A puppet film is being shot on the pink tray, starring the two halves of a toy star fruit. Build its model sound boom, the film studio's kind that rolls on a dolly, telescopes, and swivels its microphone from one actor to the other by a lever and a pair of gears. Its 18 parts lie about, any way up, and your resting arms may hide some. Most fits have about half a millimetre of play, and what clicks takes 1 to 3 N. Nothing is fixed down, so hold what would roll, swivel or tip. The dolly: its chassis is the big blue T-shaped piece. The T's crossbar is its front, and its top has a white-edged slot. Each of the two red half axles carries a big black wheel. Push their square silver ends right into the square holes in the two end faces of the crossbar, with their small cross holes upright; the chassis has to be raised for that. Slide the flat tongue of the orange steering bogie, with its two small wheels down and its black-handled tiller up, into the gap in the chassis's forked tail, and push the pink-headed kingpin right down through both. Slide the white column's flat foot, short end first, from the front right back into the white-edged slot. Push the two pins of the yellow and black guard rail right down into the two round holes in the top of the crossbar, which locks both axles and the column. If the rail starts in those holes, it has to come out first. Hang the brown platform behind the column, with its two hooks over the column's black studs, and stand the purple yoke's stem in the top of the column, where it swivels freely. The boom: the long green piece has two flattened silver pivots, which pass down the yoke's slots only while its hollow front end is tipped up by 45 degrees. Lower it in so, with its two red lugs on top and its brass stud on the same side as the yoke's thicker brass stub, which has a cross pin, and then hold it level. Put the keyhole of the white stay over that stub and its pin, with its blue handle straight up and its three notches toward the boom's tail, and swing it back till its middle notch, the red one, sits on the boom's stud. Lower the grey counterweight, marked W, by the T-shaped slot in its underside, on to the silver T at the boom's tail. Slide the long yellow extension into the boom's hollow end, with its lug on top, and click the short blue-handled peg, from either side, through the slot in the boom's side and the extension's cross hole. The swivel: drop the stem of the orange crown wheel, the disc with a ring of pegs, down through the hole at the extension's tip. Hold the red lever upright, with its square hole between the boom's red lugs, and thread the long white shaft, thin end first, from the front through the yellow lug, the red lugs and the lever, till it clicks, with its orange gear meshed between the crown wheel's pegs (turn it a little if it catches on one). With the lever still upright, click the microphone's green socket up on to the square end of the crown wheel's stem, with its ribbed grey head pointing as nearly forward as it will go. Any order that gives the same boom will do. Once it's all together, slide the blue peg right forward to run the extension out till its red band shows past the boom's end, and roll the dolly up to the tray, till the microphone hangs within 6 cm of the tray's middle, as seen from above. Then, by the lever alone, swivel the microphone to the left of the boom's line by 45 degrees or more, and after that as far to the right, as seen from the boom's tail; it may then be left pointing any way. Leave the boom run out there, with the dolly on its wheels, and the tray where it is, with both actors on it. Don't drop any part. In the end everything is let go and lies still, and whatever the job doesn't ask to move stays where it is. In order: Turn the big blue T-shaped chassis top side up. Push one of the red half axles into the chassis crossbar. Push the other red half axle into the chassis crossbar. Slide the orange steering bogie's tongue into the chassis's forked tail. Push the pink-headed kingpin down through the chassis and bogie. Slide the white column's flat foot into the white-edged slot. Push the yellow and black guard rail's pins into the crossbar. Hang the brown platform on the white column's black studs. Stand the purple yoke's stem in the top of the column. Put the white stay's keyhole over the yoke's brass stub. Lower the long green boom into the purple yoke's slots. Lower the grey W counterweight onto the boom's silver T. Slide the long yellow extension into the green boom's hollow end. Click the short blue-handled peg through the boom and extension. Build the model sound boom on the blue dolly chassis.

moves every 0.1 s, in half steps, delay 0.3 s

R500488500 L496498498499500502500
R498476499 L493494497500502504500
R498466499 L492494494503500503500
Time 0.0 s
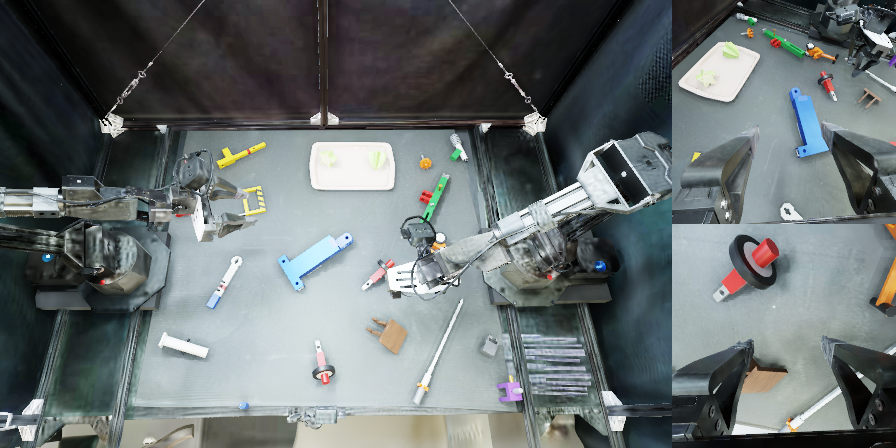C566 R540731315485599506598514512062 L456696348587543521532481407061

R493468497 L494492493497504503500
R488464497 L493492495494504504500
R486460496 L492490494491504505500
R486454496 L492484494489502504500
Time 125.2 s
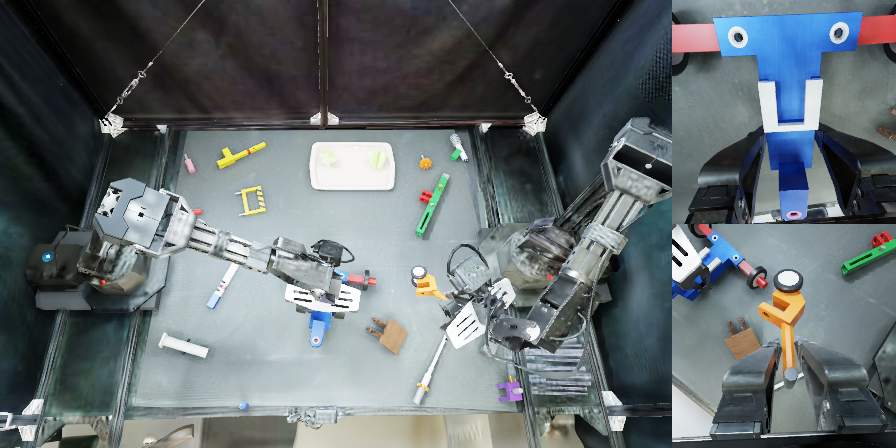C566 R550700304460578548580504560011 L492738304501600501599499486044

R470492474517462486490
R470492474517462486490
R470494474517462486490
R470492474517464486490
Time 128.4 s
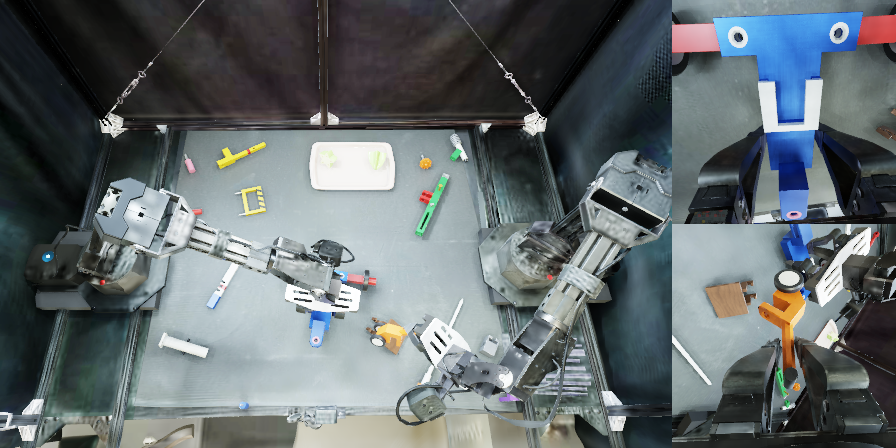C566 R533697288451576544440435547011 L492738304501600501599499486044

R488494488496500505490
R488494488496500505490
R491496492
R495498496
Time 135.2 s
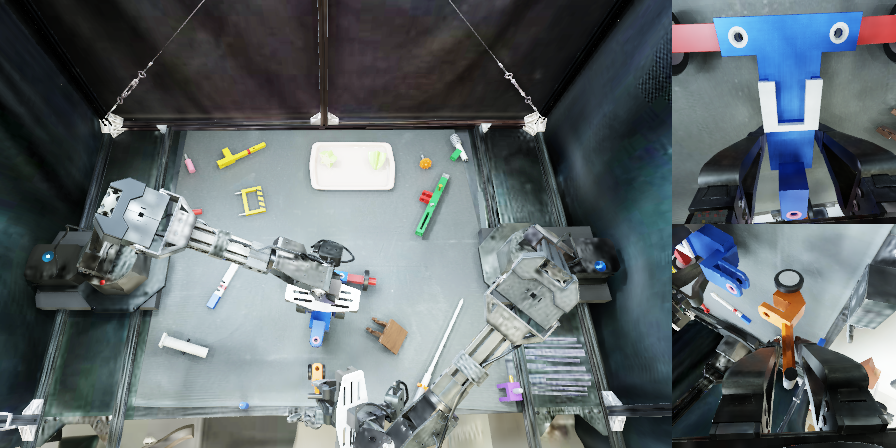C566 R490719264446571545499553415011 L492738304501600501599499486044

R497506507506496496490
R496504509504496495490
R497502507504496495490
R498498506
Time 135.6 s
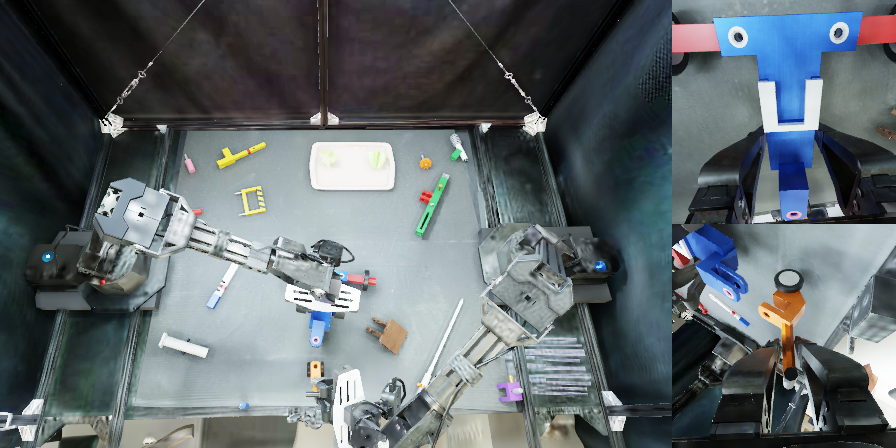C566 R489723266447571546502555417011 L492738304501600501599499486044

R501498507
R502496510
R502496512
R502496516
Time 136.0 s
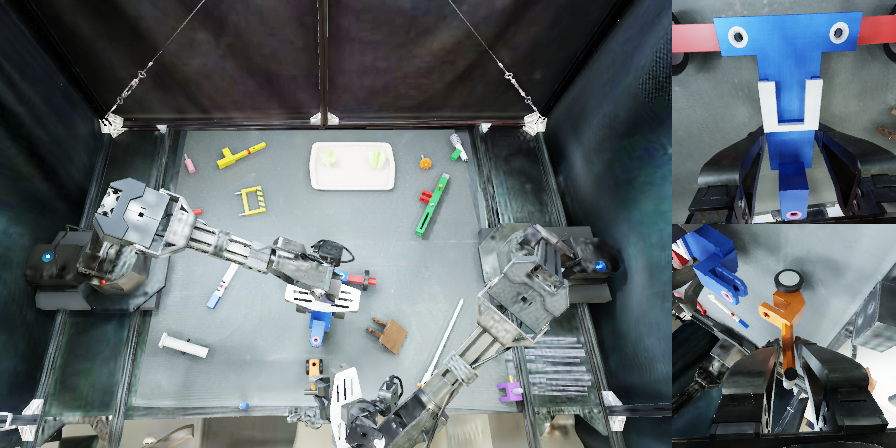C566 R488724267448571547503557418011 L492738304501600501599499486044

R504496517
R505494518
R506492516
R506488516
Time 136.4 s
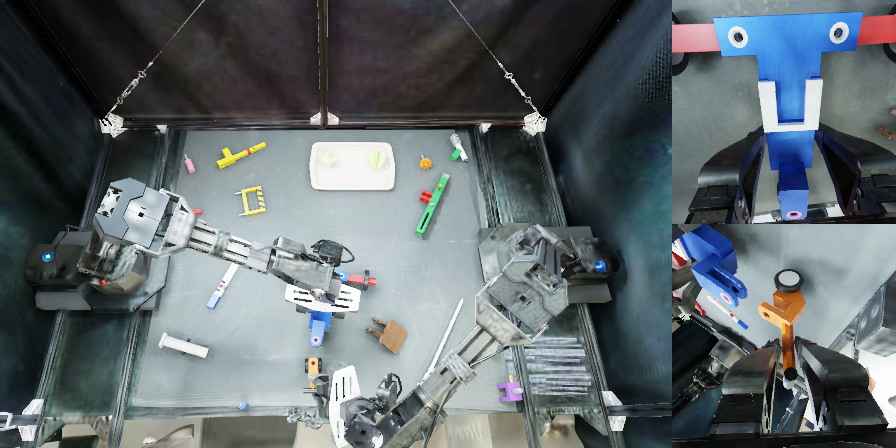C566 R487725268448571547504557418011 L492738304501600501599499486044

R505488513
R507488509
R506490507
R508490508
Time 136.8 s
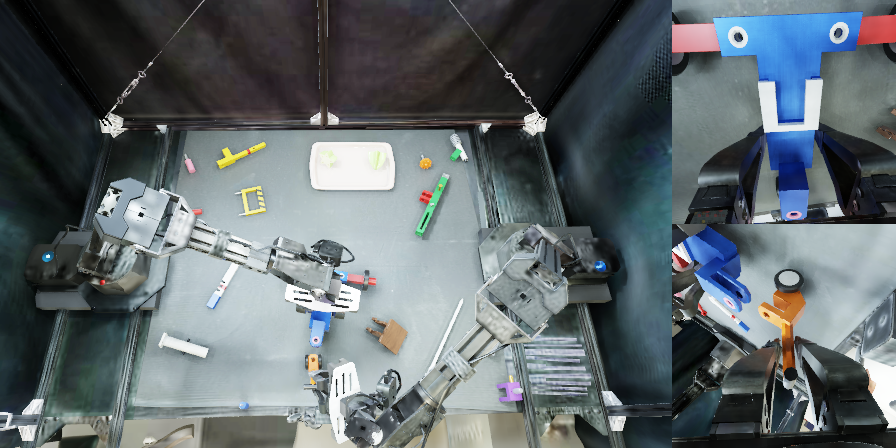C566 R487726269447571547504558418011 L492738304501600501599499486044

R506490507
R508490508
R505490504
R502490501
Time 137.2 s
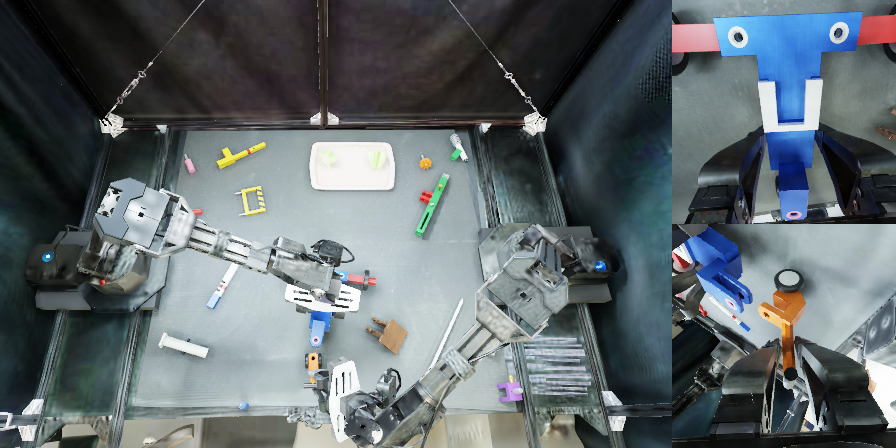C566 R488726270447571547504557418011 L492738304501600501599499486044

R500492500
R499494502
R501496503
hold
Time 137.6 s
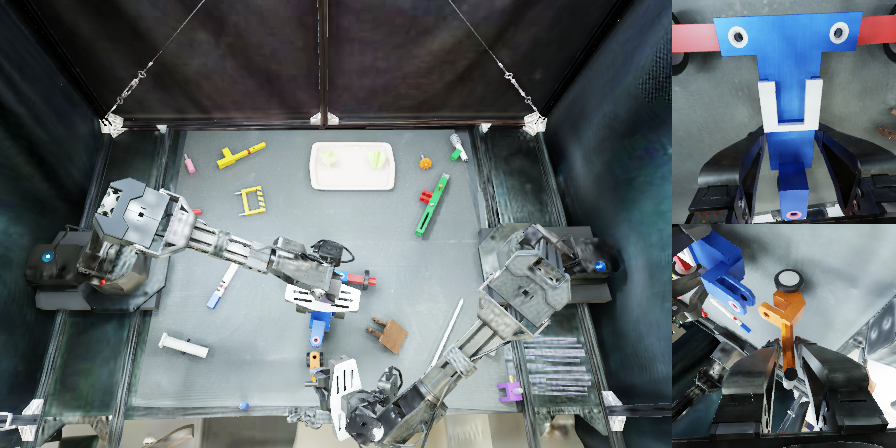C566 R488725271448571547504557418011 L492738304501600501599499486044

hold
hold
hold
R497496503503498499490
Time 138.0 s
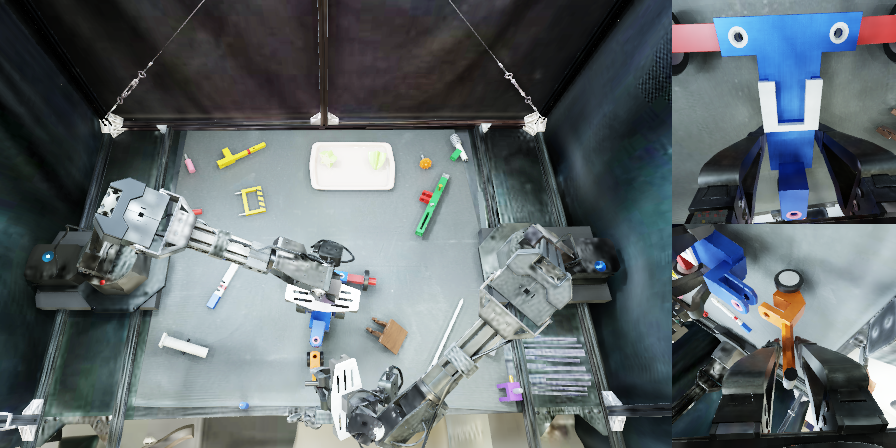C566 R488725271448571547505557418011 L492738304501600501599499486044

R494494504
R496496505
R496494500
R497496497
R496496498
R497498497
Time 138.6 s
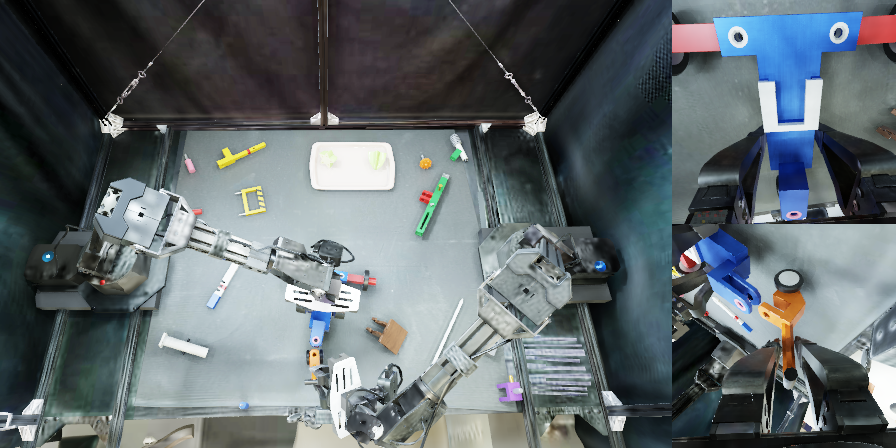C566 R488725272448571547506558419011 L492738304501600501599499486044

R497496497
R497496497
hold
hold
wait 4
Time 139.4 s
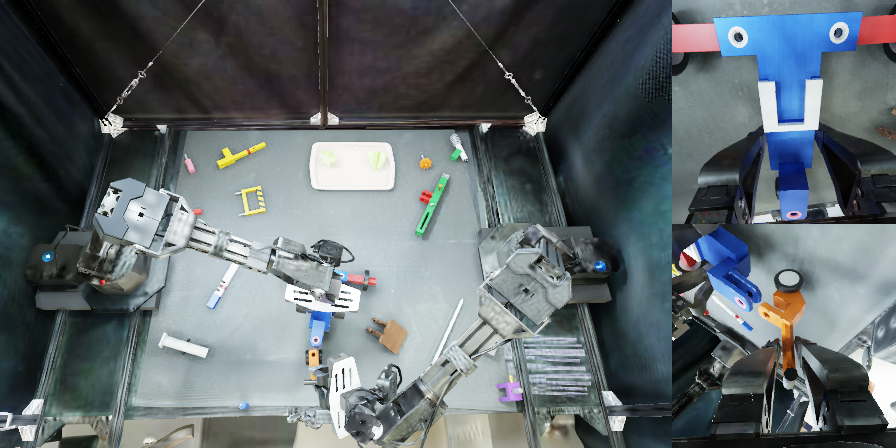C566 R488724271448571547506558419011 L492738304501600501599499486044

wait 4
R502502501499498497490
R504504502
R503502503
R504502506
R505504509
R504504511
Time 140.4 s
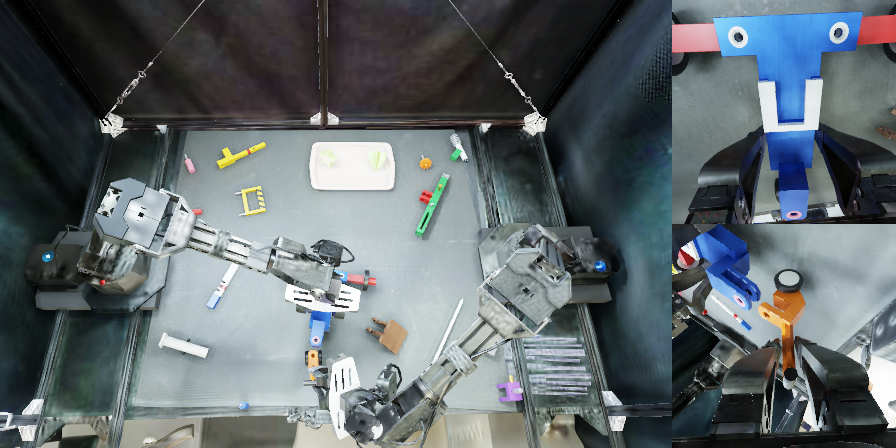C566 R487724271448571546506558419011 L492738304501600501599499486044

R505506509
R504504511
R505504509
R505504509
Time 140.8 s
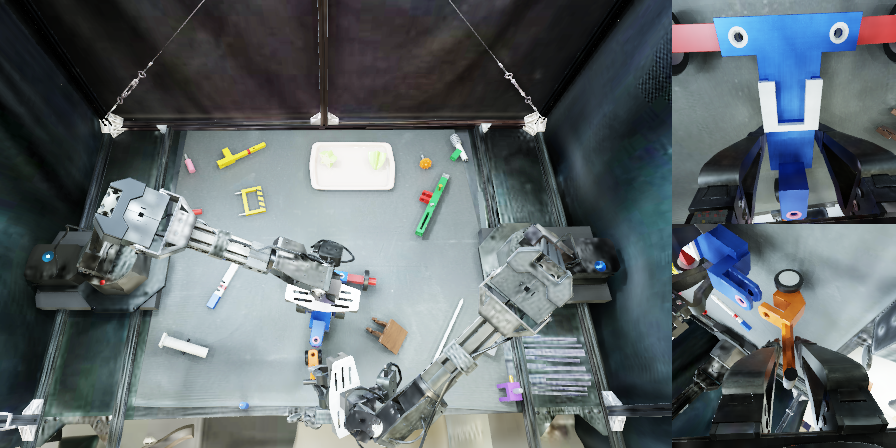C566 R487724272448572546507557418011 L492738304501600501599499486044

R502502510
R505504509
R505504509
R504504511
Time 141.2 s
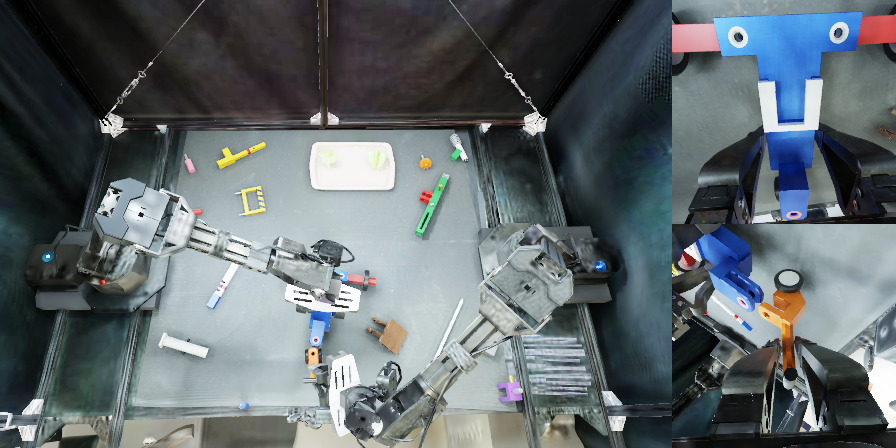C566 R488724272448572546507557418011 L492738304501600501599499486044

R503504512
R504504515
R505504518
R504504515
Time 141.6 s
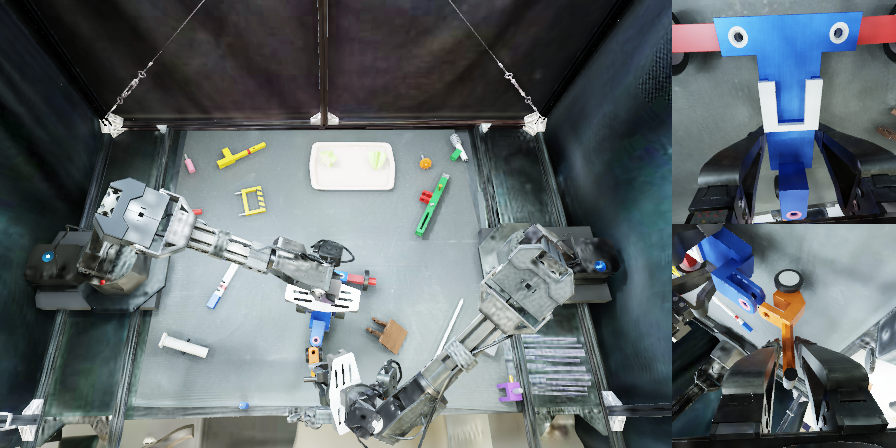C566 R488724273448572546507557418011 L492738304501600501599499486044

R501502513
R502502512
R501502513
R501502513
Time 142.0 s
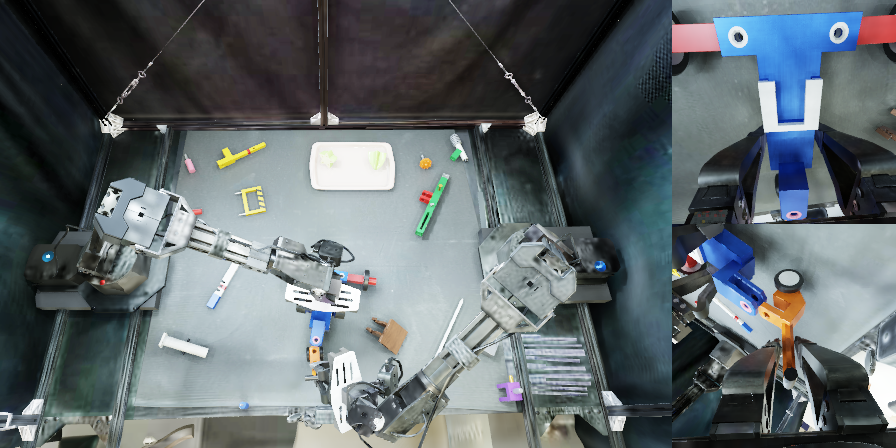C566 R488724273448572545508557418011 L492738304501600501599499486044

R500502511
hold
R503500497
R504502495
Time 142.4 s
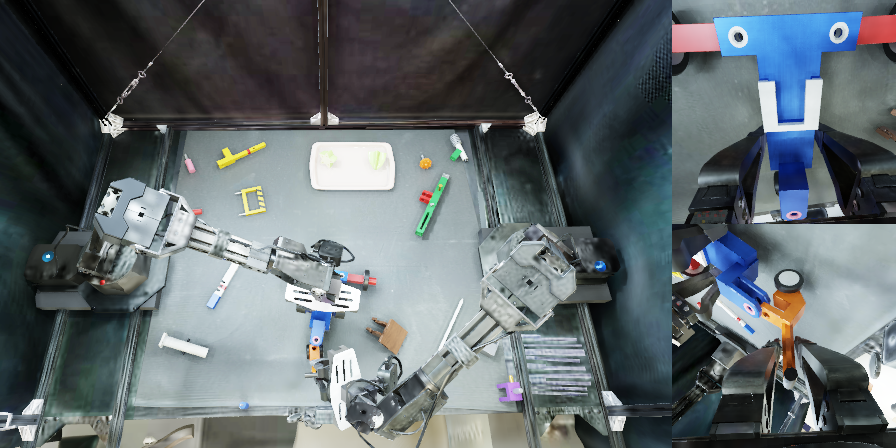C566 R488724275448572546507557418011 L492738304501600501599499486044

R504502495
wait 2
R502500501
R503500503
R503500508499500497490
R501500507
R502500510
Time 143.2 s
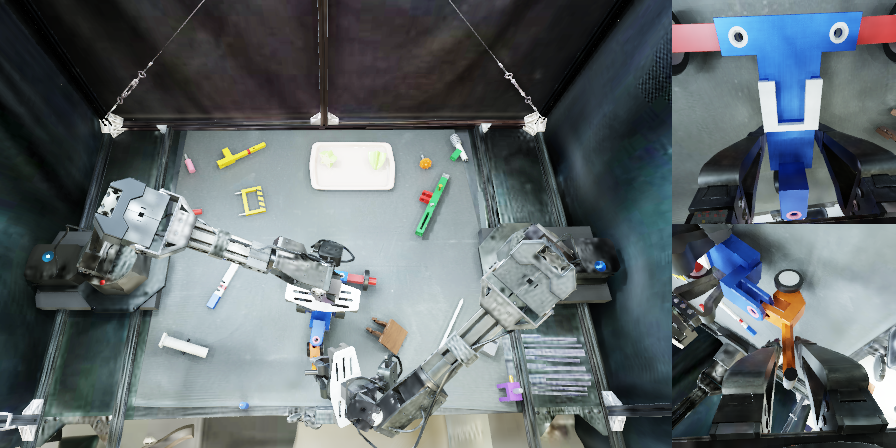C566 R488724276448572547506558419011 L492738304501600501599499486044

R502502512
R500502515
R500500515
R499502513
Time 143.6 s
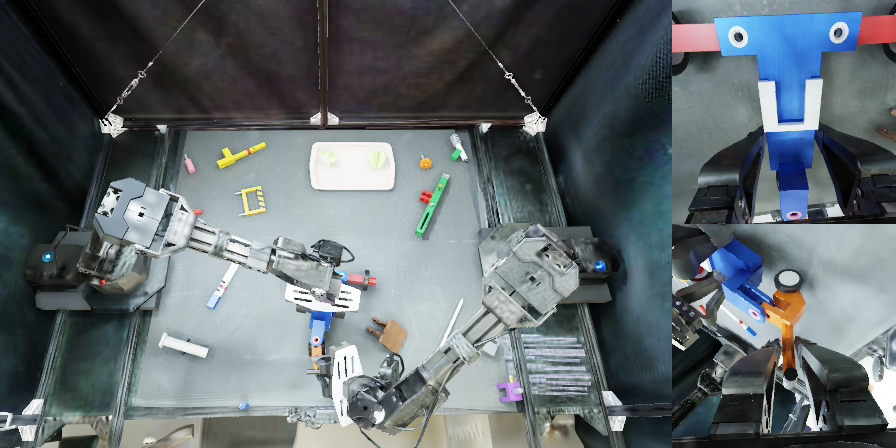C566 R489724276449572546507557418011 L492738304501600501599499486044

R496500509
R495500507
R497500507
R498502506
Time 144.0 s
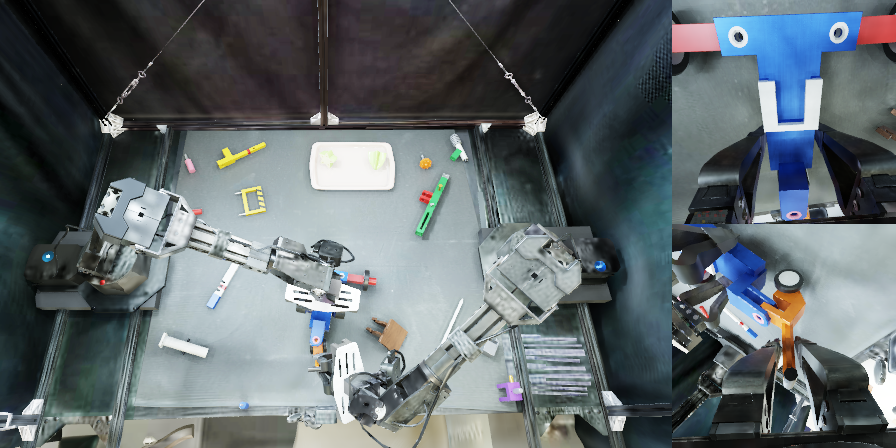C566 R490724277449573546507557418011 L492738304501600501599499486044

R498502506
R498500506
hold
hold
hold
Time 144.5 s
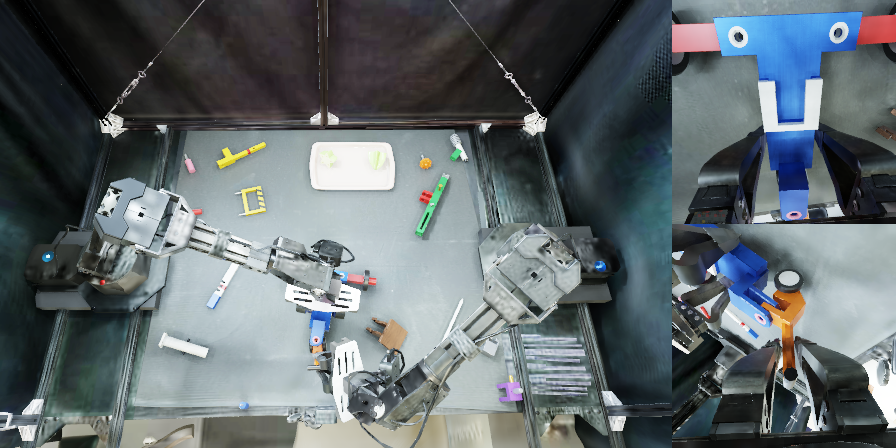C566 R489724278449573546507557418011 L492738304501600501599499486044

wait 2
R501500503
R500498504
R499500506
R499500506
hold
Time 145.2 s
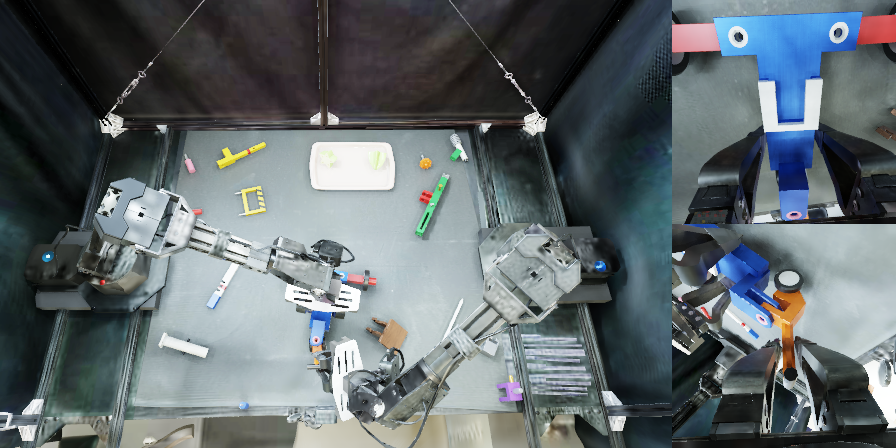C566 R489724279449573546507557418011 L492738304501600501599499486044

hold
hold
hold
hold
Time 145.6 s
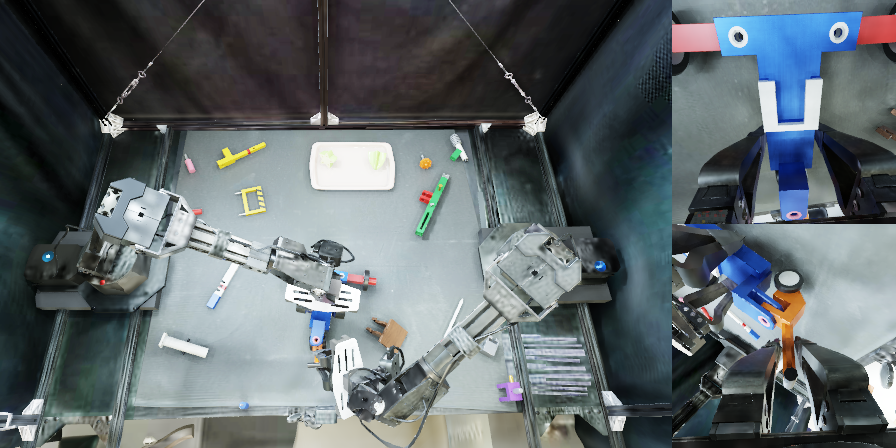C566 R489724279449573546507557418011 L492738304501600501599499486044

R499502497 L500504500
R498504499 L500508500502500501490
R499506497501500503490 L501510498504500502490
R500506496 L500510500
R498510495 L500512500
R501514494 L500508500
R498512495 L500508500
R498512495 L500508500
R498512495 L500508500
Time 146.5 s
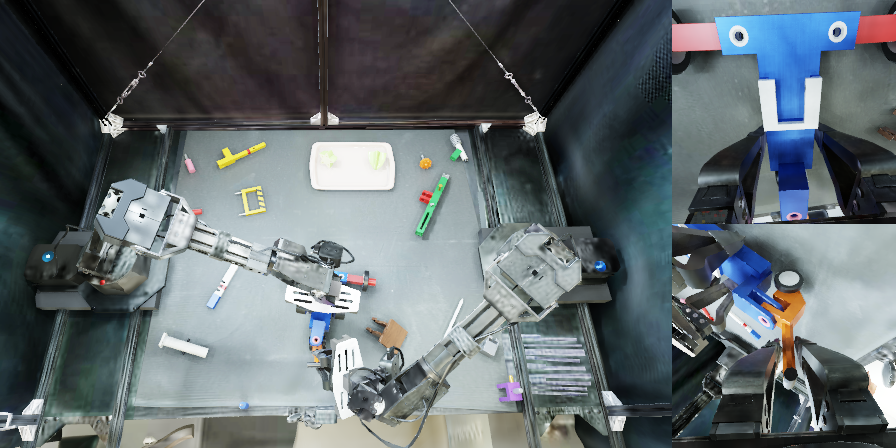C566 R489724279448572546506556418011 L492739303501600502599499486044

R498510495 L502506501
R500510496
R498508495
R500504496
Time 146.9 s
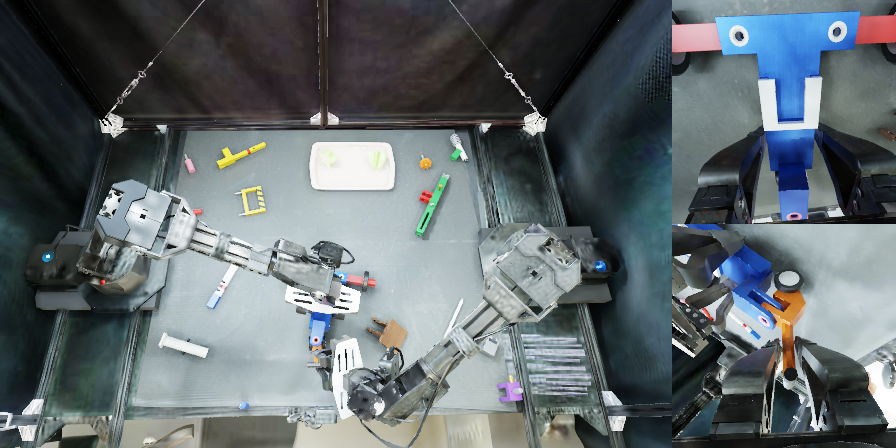C566 R489725279448572546506557418011 L492739303500600503599500486044

R502504496
hold
R502504496
R502502496
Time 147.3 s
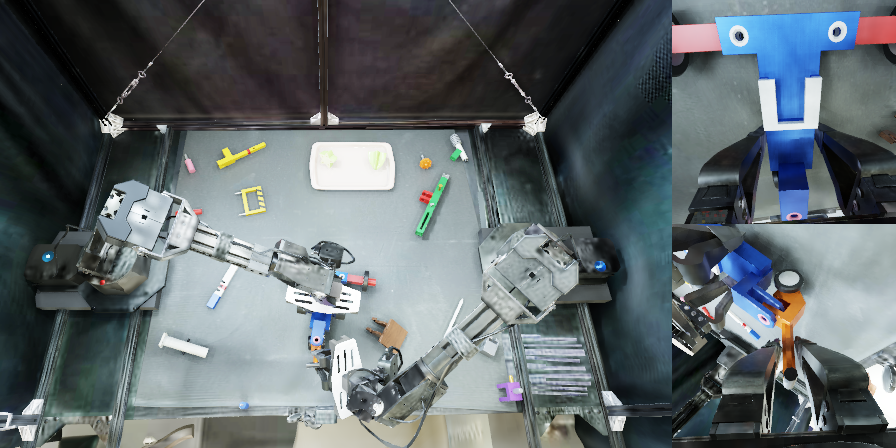C566 R489726279448571547506558419011 L492740304500600503599500486044

hold
R503502497
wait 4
L500500500500500500518
L500500500500500500518
L498500499500500500516
hold
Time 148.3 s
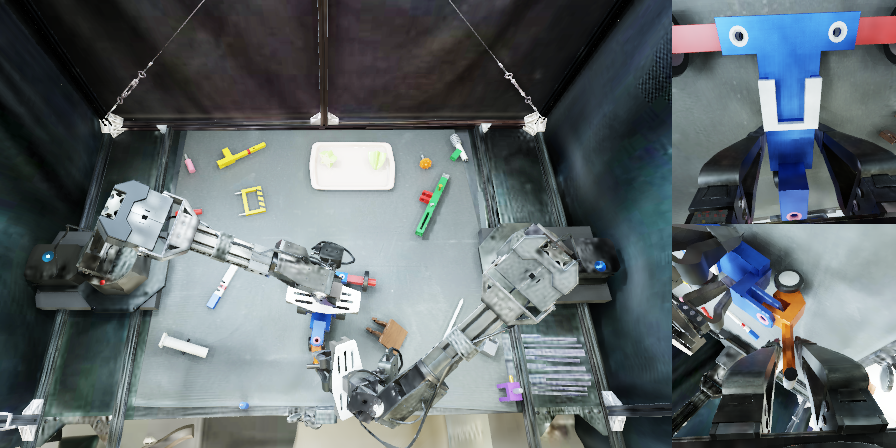C566 R489726279448572547506558418011 L492740304500600503599500487044

hold
hold
hold
L497474501
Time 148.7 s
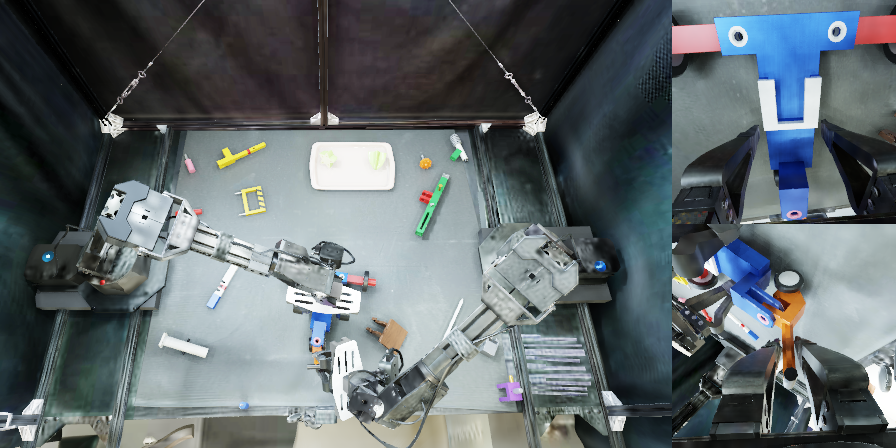C566 R489726279448572547506557418011 L492740303500600503599500487061

L499448502
L497436503
L498430506
L488444517499506497500
L479454528499510497500
L465468546499524502500
